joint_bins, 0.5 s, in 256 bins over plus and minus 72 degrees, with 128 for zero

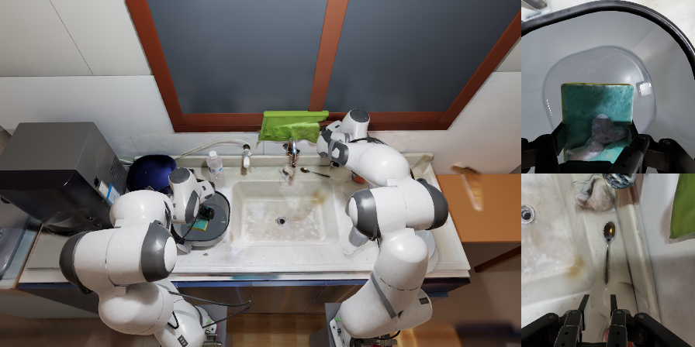R joints 11 21 -11 -113 11 140 -84, 648 -286 166, 14 6 -99, 96 -23 12, 28. L joints -48 -5 49 -156 5 154 12, 411 296 104, 3 -3 -100, -28 -96 2, 70. Camera -124 42 1277, 54 0 -84, -1 -100 0

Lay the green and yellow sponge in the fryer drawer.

126 138 130 130 131 136 126 82 136 149 110 131 77 137 166 86
